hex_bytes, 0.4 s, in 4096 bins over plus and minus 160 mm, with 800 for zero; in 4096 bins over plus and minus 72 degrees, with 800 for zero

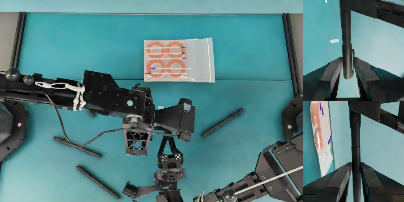R 38 697 134, -9 -1 100, -1 -100 -1, 9. L -29 692 147, 1 100 1, -6 1 -100, 12. Camera 801, 0 95 30, 100 0 0

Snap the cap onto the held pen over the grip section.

7FC7FC802800800800FFF8817FE806800800800FFF
